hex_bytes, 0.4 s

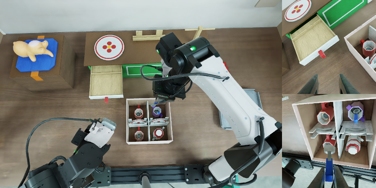R 65 560 190, -31 94 -18, 95 29 -11, 7. L -129 558 104, 19 55 81, 83 35 -43, 22. Camera 791, 0 94 35, 100 0 0

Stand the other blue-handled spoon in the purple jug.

86687486C5F58666D8F8272E62381677164E6A3C02
